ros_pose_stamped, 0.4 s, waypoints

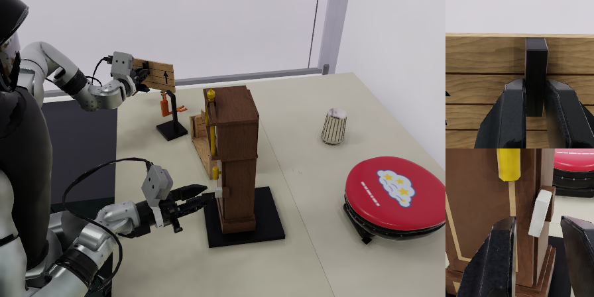R 325 -38 137, 96 28 1, 28 -96 -1, 23. L 217 470 142, 54 84 -4, 84 -54 3, 10. Camera 280 -577 679, 12 77 -63, 99 -16 -1
right_pose: {position: {x: 0.3255, y: -0.0376, z: 0.1365}, orientation: {x: -0.696, y: -0.094, z: -0.704, w: 0.105}}
right_gripper: {position: 0.0228}
left_pose: {position: {x: 0.2175, y: 0.4700, z: 0.1417}, orientation: {x: -0.627, y: -0.352, z: -0.615, w: 0.322}}
left_gripper: {position: 0.0098}

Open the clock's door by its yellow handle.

right_pose: {position: {x: 0.3227, y: -0.0257, z: 0.1569}, orientation: {x: -0.706, y: -0.054, z: -0.704, w: 0.055}}
right_gripper: {position: 0.0240}
left_pose: {position: {x: 0.2166, y: 0.4772, z: 0.0989}, orientation: {x: -0.621, y: -0.340, z: -0.619, w: 0.339}}
left_gripper: {position: 0.0000}
